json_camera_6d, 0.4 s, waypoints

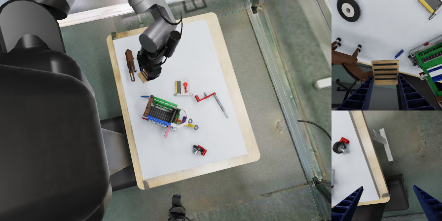R 47 375 792, 20 -4 98, -4 100 5, 103. L -88 -153 898, -20 30 93, 59 80 -13, 47. Camera 995, 0 -17 -99
{"right": {"position": [0.047, 0.375, 0.792], "rotation": [0.979, 0.054, -0.199, -0.045, 0.998, 0.049], "gripper": 0.103}, "left": {"position": [-0.088, -0.153, 0.898], "rotation": [0.781, -0.523, 0.340, 0.590, 0.797, -0.131], "gripper": 0.047}}

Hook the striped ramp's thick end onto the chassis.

{"right": {"position": [0.047, 0.375, 0.791], "rotation": [0.979, 0.054, -0.199, -0.045, 0.998, 0.049], "gripper": 0.103}, "left": {"position": [-0.125, -0.130, 0.885], "rotation": [0.380, -0.834, 0.399, 0.920, 0.386, -0.069], "gripper": 0.004}}
